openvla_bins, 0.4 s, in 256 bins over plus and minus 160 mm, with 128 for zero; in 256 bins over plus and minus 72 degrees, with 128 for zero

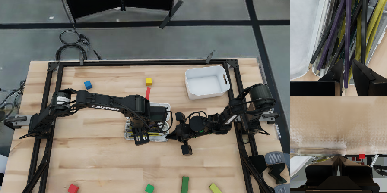R 105 185 1031, -87 29 40, 11 90 -42, 0. L -33 137 1012, -1 41 91, 24 89 -40, 11. Camera 1035, -1 -42 -91

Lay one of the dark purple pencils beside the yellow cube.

128 128 128 128 128 128 0 126 133 135 128 128 128 34
